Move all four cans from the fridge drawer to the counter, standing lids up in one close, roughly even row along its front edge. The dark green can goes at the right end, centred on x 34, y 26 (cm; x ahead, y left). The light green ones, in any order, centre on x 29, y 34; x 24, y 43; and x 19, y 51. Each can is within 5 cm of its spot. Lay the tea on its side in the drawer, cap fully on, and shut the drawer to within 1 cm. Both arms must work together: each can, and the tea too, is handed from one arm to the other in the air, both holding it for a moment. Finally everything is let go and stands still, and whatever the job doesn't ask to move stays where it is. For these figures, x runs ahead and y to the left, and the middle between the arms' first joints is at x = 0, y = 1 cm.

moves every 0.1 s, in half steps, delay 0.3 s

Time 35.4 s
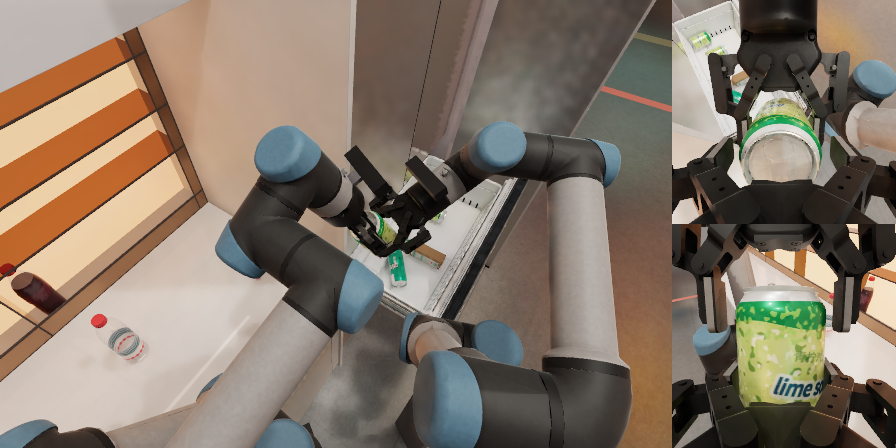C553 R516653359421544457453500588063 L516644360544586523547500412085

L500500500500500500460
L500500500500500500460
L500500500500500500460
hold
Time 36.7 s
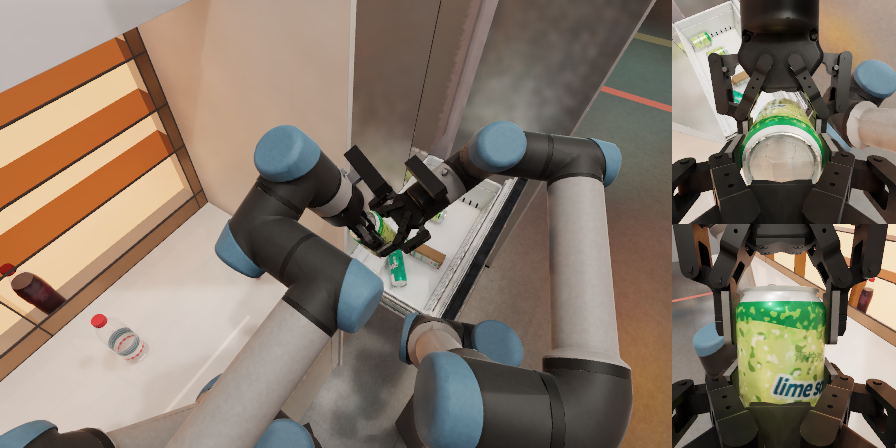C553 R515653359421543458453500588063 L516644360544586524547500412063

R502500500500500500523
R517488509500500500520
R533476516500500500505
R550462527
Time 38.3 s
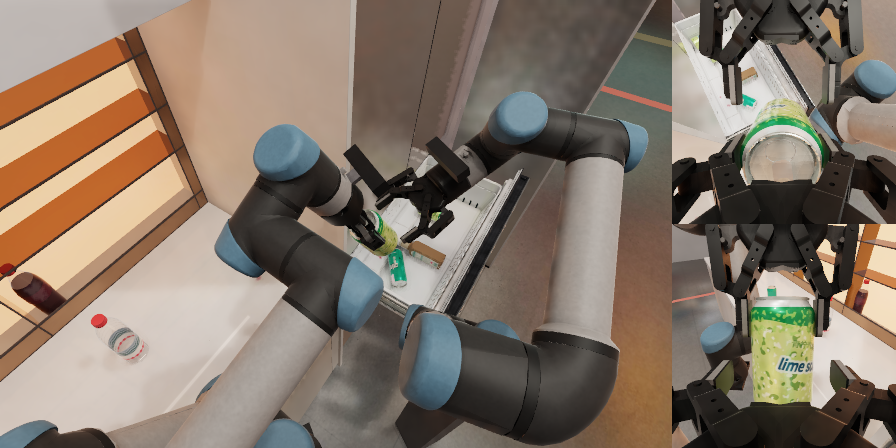C553 R524646364420543458453500588085 L516644360544586524547500412063

L379582552507494520490
L340604559508492526490
L301626557506492532490
L264644546504490536490
L309618529502492528490
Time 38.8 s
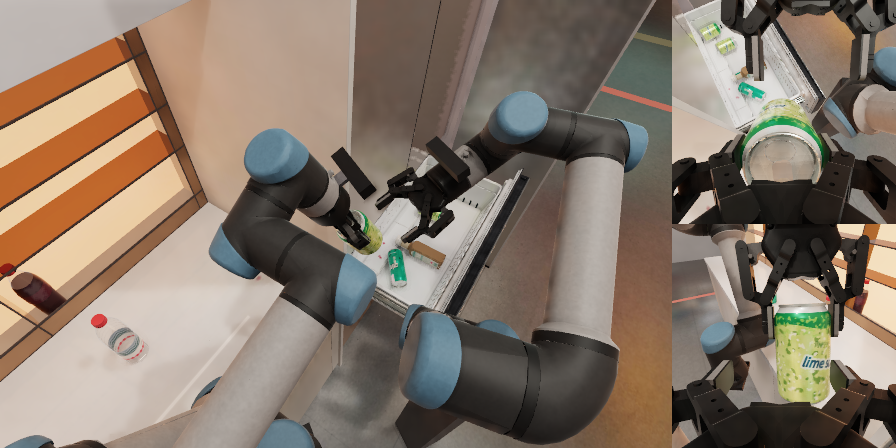C553 R524646364420543458453500588085 L507649364539588526549504413063

L286628510500492530490
L266640483496494530490
L310614480496496524490
L283632454492496527490
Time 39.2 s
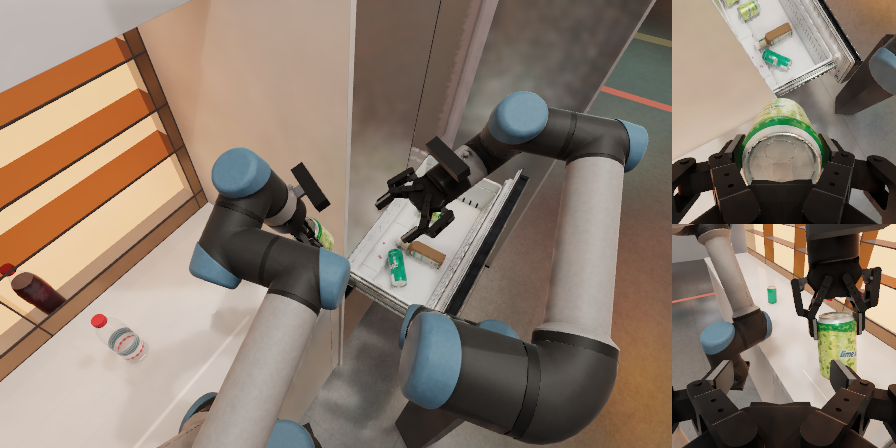C553 R524646364420543458453500588085 L483664370527592530551513415063

L264646421488494527490
L311618428489496521490
L293634393485496523490
L290644358481496521490
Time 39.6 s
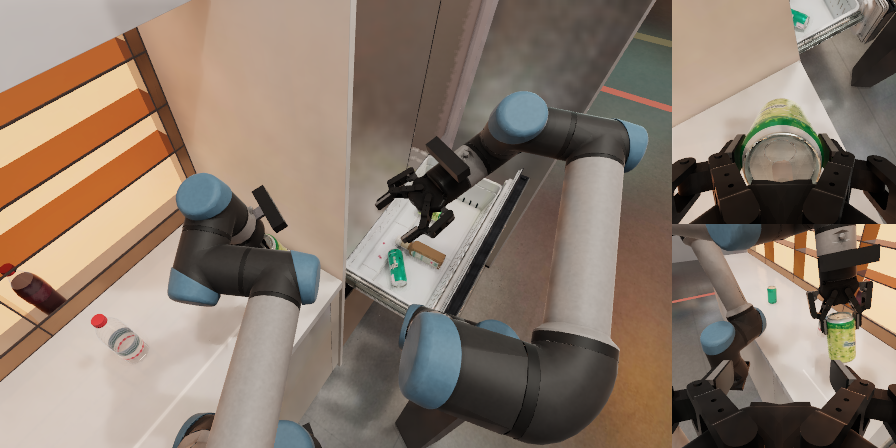C553 R524646364420543458453500588085 L458678369515595529551517416063

L336616379485498517490
L331628345481498515490
L340634316479498513490
L378608346483498509490
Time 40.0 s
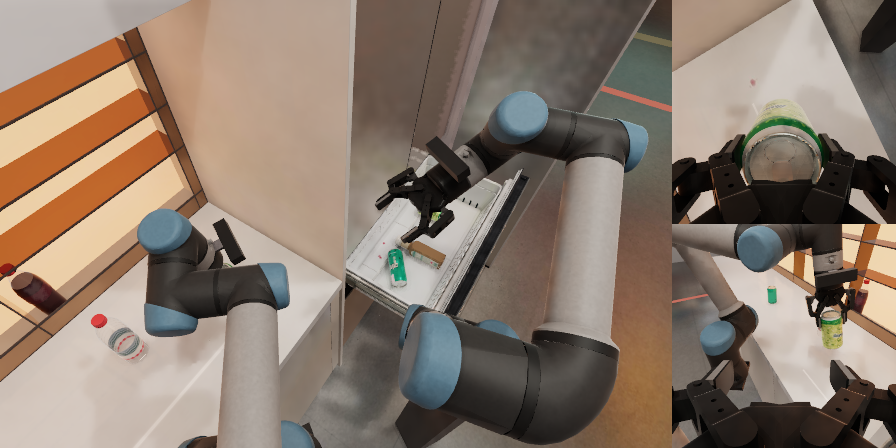C553 R524646364420543458453500588085 L432694357506597524551518416063

L384614319480498507490
L401616302478498505490
L414620283478498501490
L438596326482500501490
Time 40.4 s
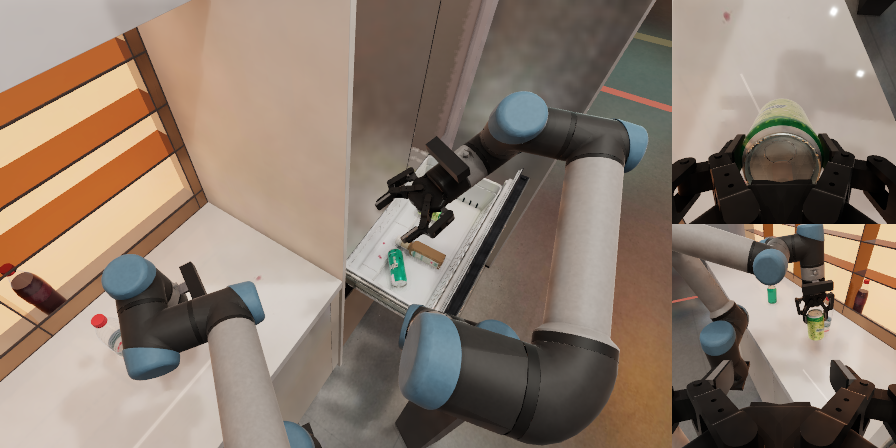C553 R524646364420543458453500588085 L413708339499599516551514415063

L456592326482500499490
L473584335484500497490
L484578343486500495490
L493568360488500495490
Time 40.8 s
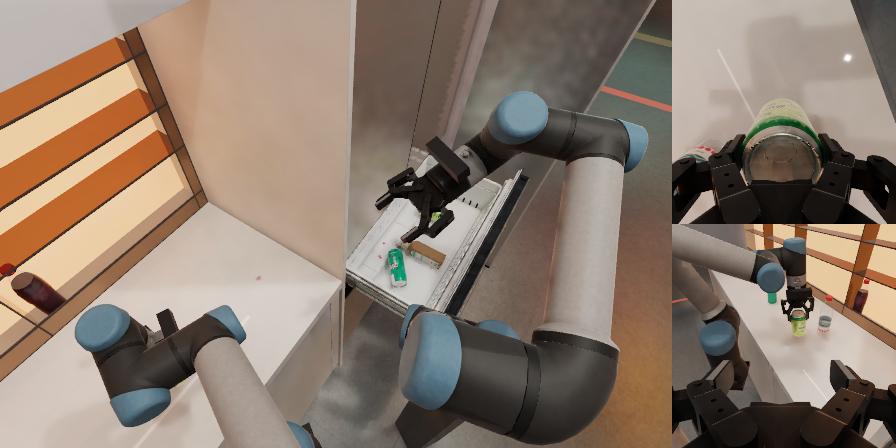C553 R524646364420543458453500588085 L402721316498600508552508415063

L499552394492500497490
L501536430494500496490
L503522458
L503514478
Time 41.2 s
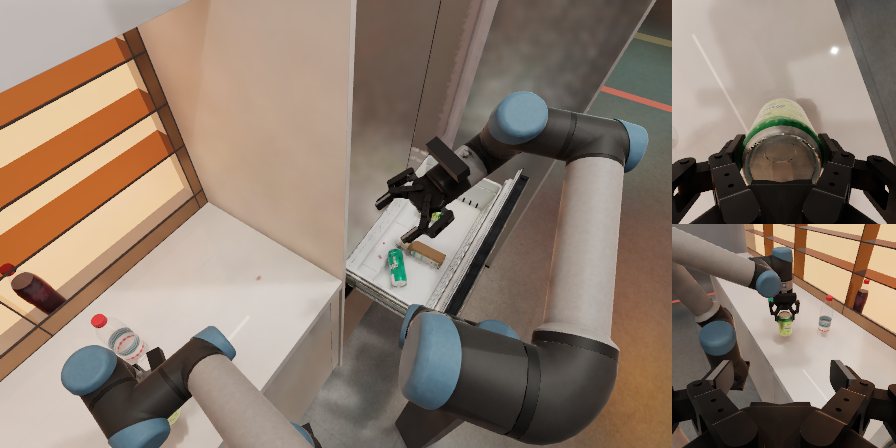C553 R524646364420543458453500588085 L399730298499600502552502415063

L503508488
L504506494
L502506496
L502504496
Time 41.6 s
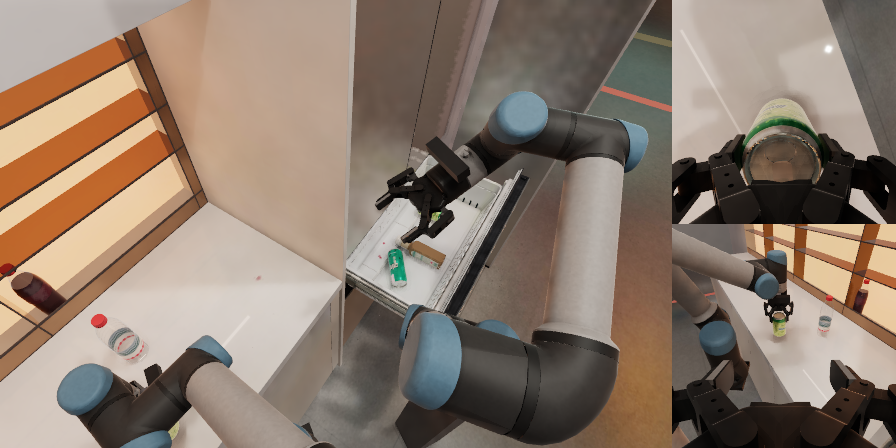C553 R524646364420543458453500588085 L399733291500600500552500415063

L502504498
hold
hold
R502502504502498500500
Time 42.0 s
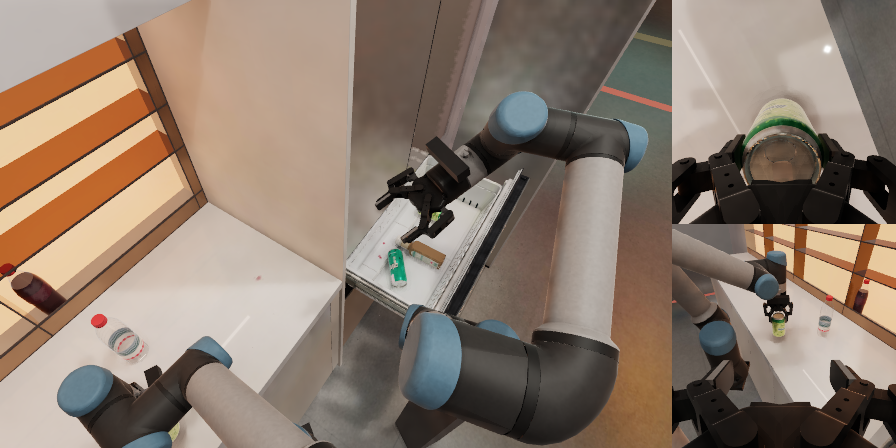C553 R524646364420543458453500588085 L400733291500600500552500415063

R509506517506496500500
R518514537514490499500
R532524562522486501500
R546536589532478500500
R562550618540472501500
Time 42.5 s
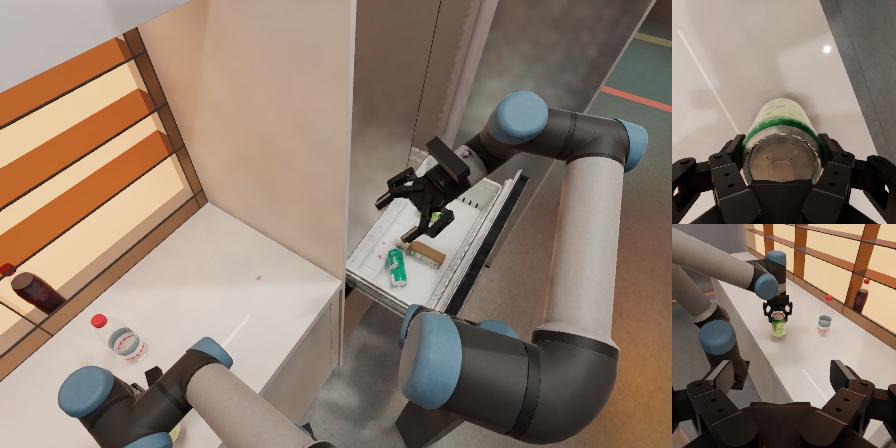C553 R525646365421544458453499588085 L400734291500600500552500415063

R576566645548466501500
R587584671554460502500
R599602694562452502500
R608620715566446502500
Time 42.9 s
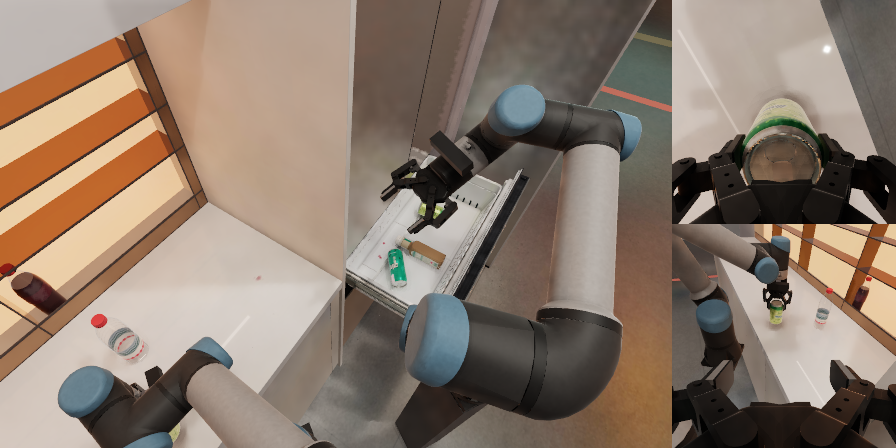C553 R529650374424549457446489584085 L400734291500600500552500415063

R587598671552458501500
R592614684554454500500
R599632698558448498500
R579610661546458499500
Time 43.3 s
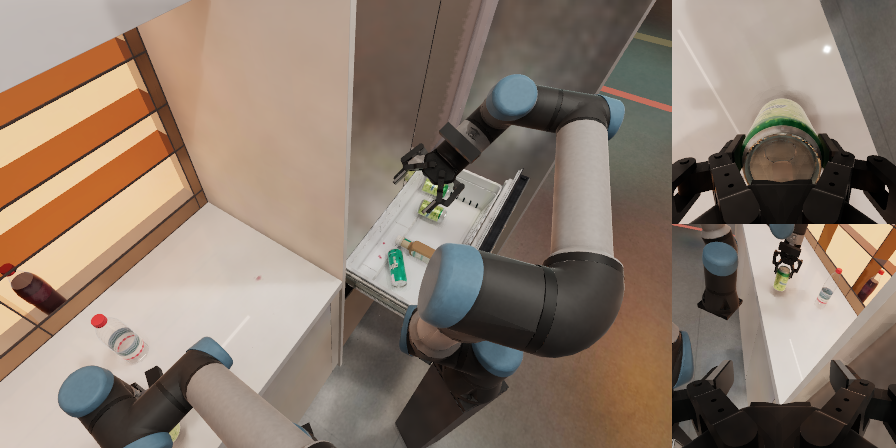C553 R540662396431558457432470567085 L400734291500600500552500415063

R590634684552450499500
R600658704556444496500
R581630665546454497500
R591658688550446495500
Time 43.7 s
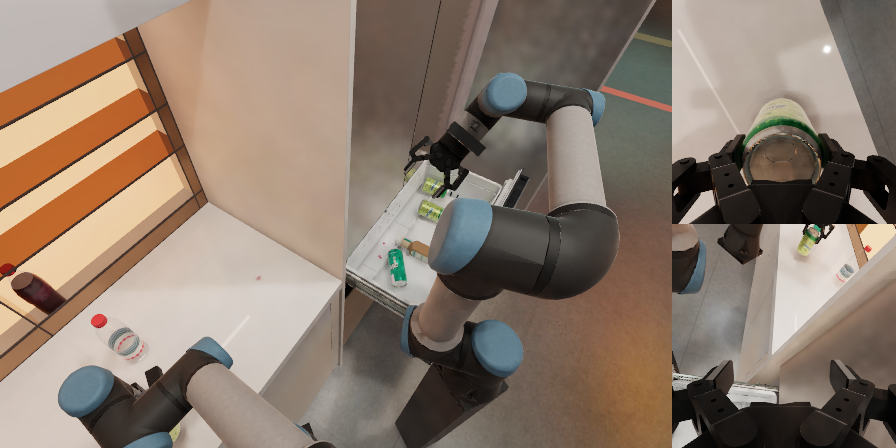C553 R551676417439568459422458545085 L400734291500600500552500415063

R598684702554440494500
R579652663542450495500
R588678681548442493500
R593700690549438491500
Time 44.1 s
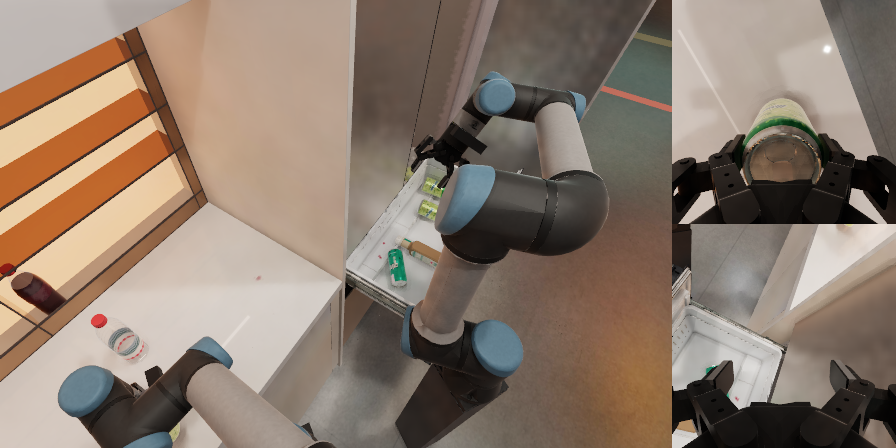C553 R562693439449577462414452519085 L400734291500600500552500415063

R574664651540450493500
R579690665542444491500
R581708669543438489500
R565668634533450490500
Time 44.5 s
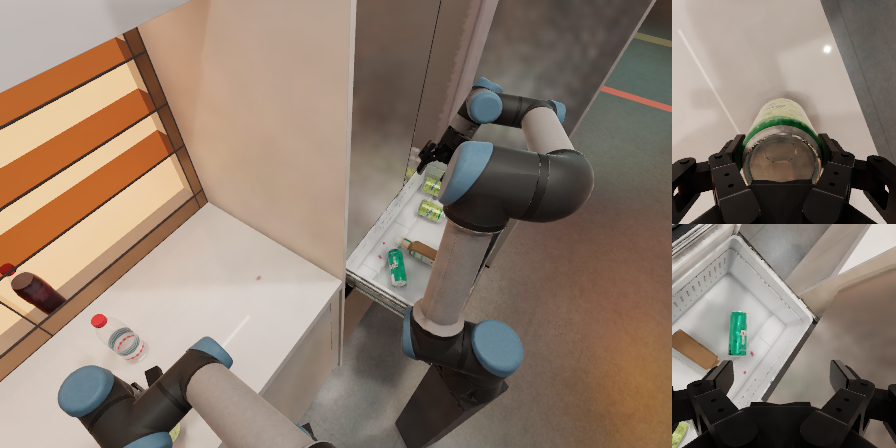C553 R572714460459585467412453488085 L400734291500600500552500415063

R569690640535444488500
R571702640537442486500
R555662609529454488500
R558678612531450486500
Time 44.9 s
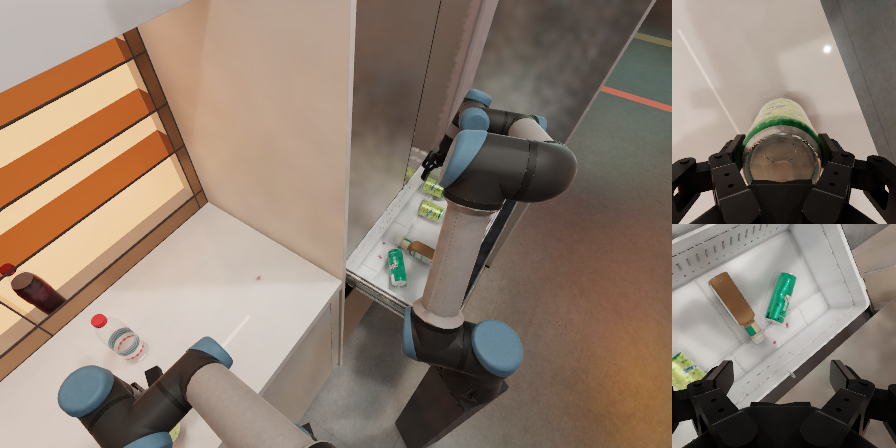C553 R581736479469592474417461461085 L400734291500600500552500415063

R557686608529448484500
R557698606529446482500
R557702602529444480500
R552692589527448480500
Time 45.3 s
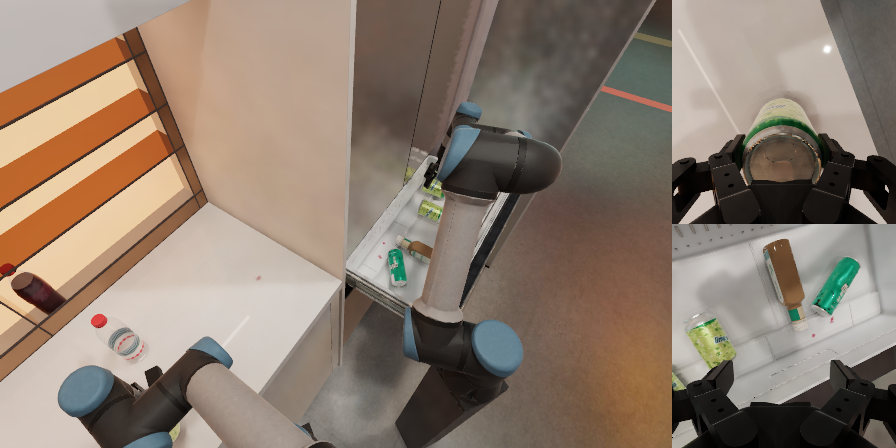C553 R589757493479596481425472440085 L400734291500600500552500415063

R545674575523452482500
R536648560519460485500
R529620544515468487500
R520588531509476491500
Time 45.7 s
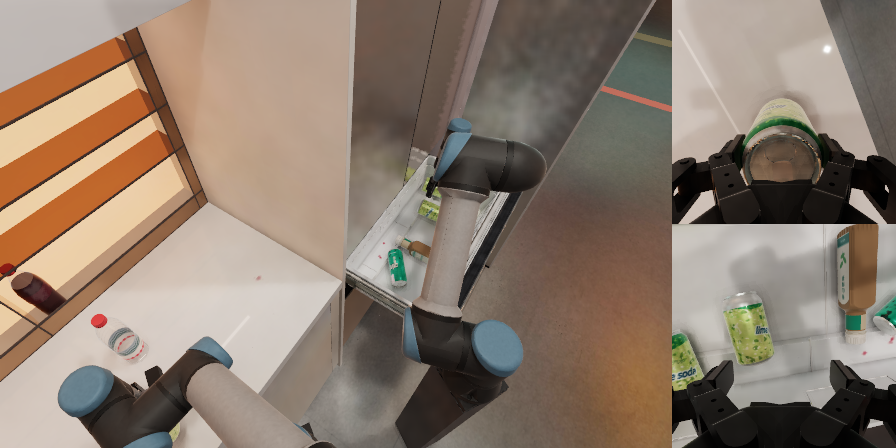C553 R595780505489599490439485422085 L400734291500600500552500415063

R513556519506486494500
R507534512504492496500
R505518508
R502510504
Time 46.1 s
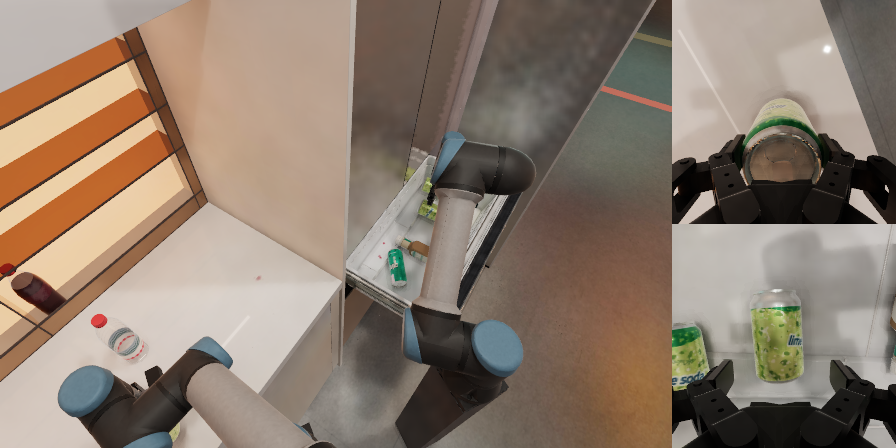C553 R599795511496600495450494413085 L400734291500600500552500415063

R502506504
R500506502
R500504502
hold
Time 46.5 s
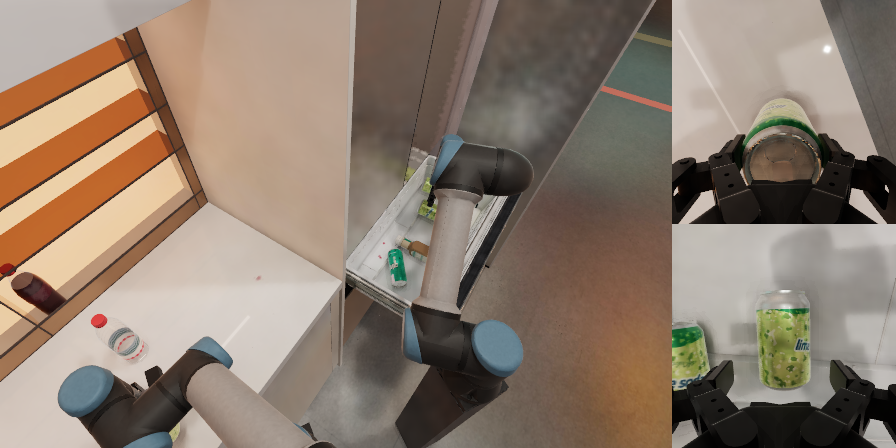C553 R600798512497600496452495412085 L400734291500600500552500415063

hold
hold
hold
hold
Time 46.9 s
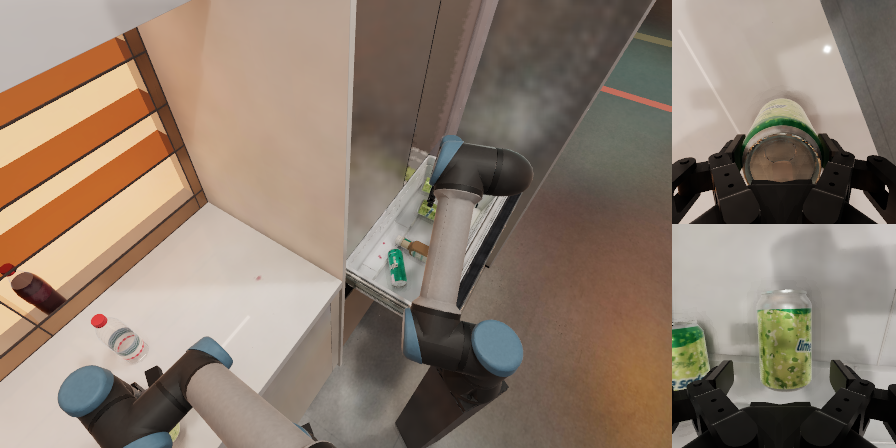C553 R600799512497600496453496412085 L400734291500600500552500415063

R500512498498500502500 L500504500
R500524496498500504500 L500508500
R500536496498500506500 L500512500
R502542494499500508500 L500516500
R504546494497500508500 L500518498
R504538496499500508500 L500516498
R502540496 L502516498
R502540498 L502518498
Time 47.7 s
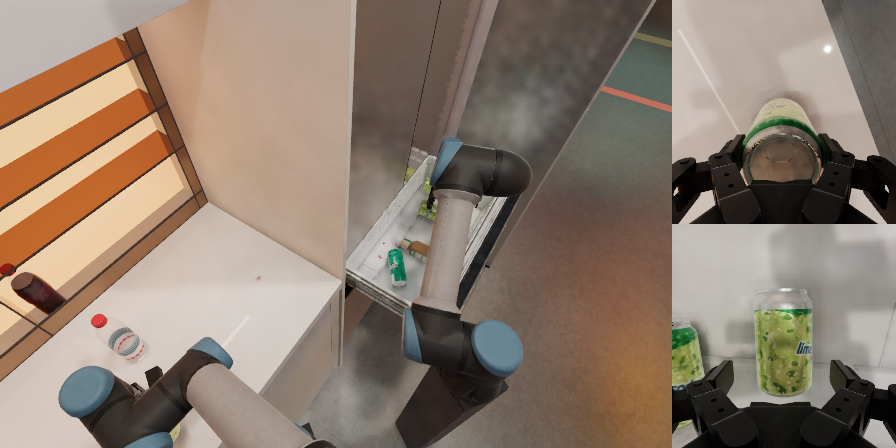C553 R599802512496600496453494412085 L400735291500600500552500415063

R500544498 L502518498
R500546498 L502520498
R500548498 L502520498
R500550498 L502522498
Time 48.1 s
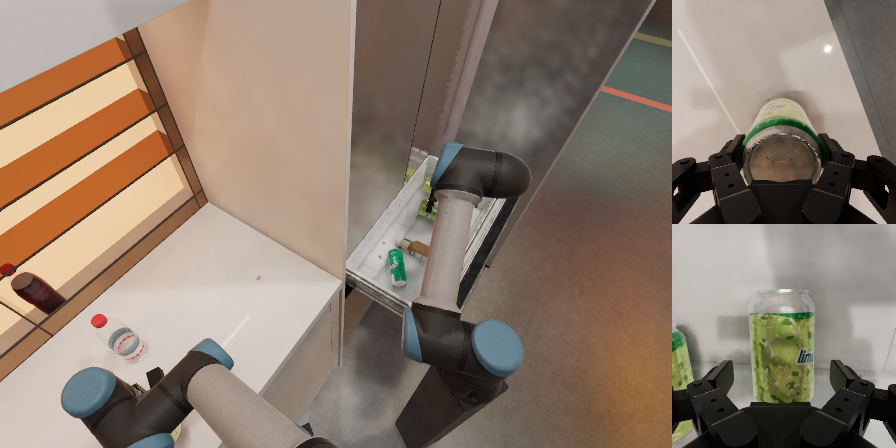C553 R599807511493600495453492412085 L400736291500600500552500414063

R500550498 L502522498
R500542498 L502520500
R500530498500500500460 L500516500500500500522
R500520498500500500460 L500512500500500500522
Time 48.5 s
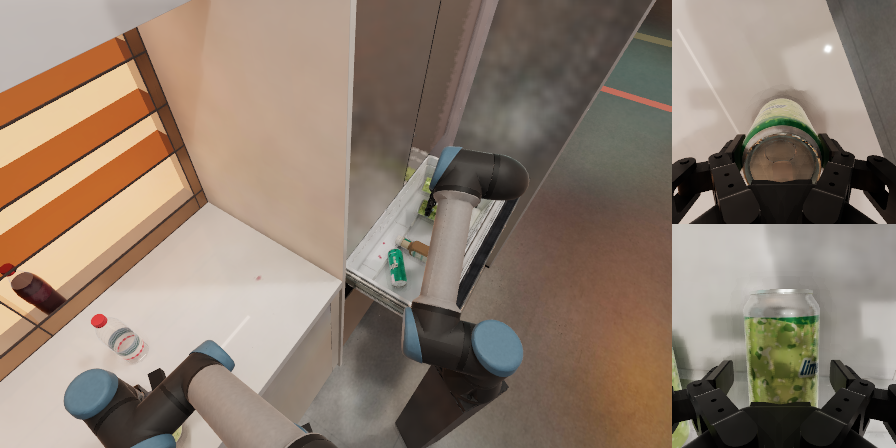C553 R599813511493600495453492412085 L400738291500600500552500414063

R500510500500500500460 L500508498500500500522
R500506500 L502506498500500500522
R500502500500500500460 L502504498500500500521
R500500500500500500460 L502504498500500500506
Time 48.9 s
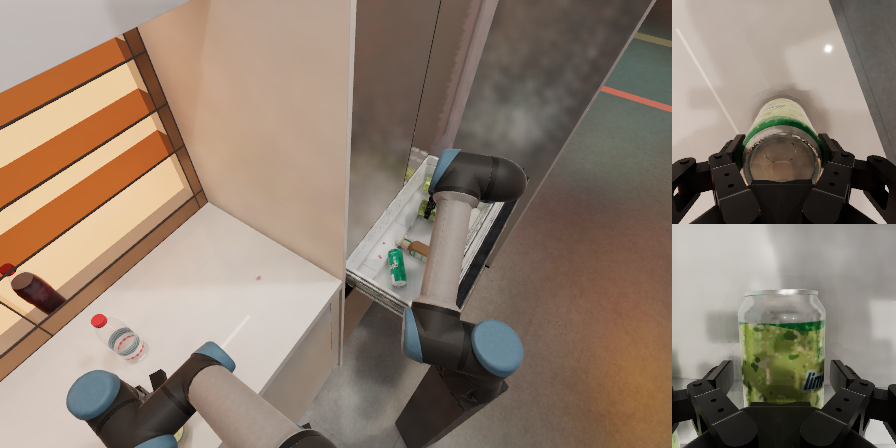C553 R599817511493600495453492412079 L400740291500600500552500414063

R500500500500500500460 L502504498
R500498500500500500460
R502484498 L500492500
R504470496500502500490 L500482500
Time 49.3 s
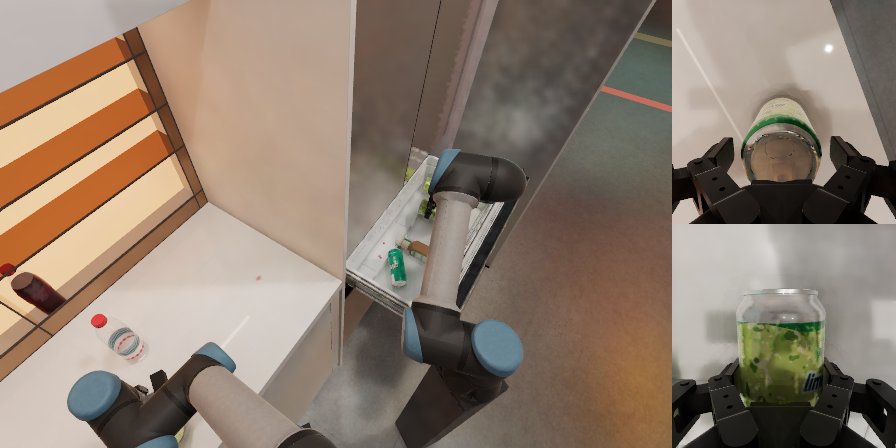C553 R599817511493600495453492412063 L400740291500600500552500414085

R508438493498506502490 L504464504
R512406493498508502490 L508448505
R515366489496516504490 L531428520
R519338487494522506490 L552414535
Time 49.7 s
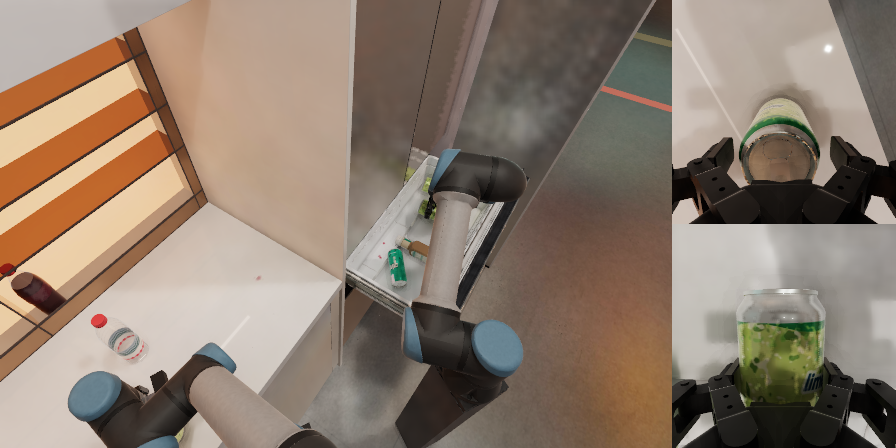C553 R599817511493600495453492412063 L400740291500600500552500414085

R514318471491532511490 L582402553
R510354475493528509490 L571420545
R501350462489534511490 L586418552
R488352445487540513490 L596414558
